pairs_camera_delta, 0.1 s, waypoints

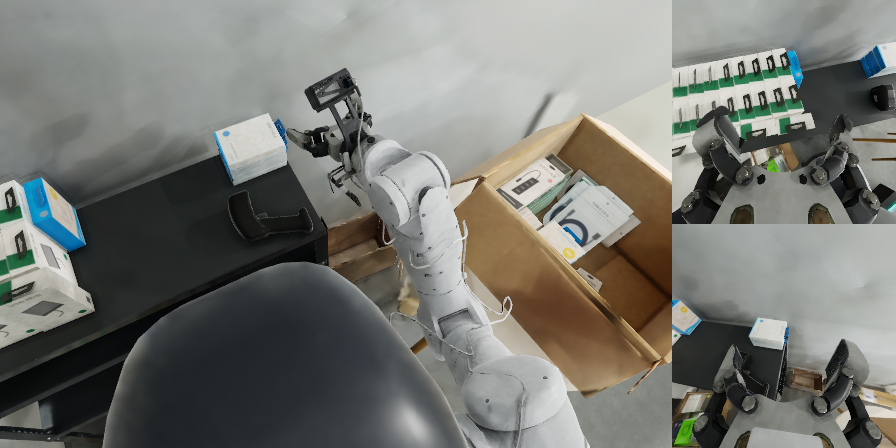R -33 -193 757, -57 -59 58, 81 -53 26, 120. L -571 57 619, -20 -44 88, 97 -23 10, 120. Camera 1081, 0 -47 -88

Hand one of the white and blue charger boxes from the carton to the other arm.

R: position x=+16 y=+1 z=+3
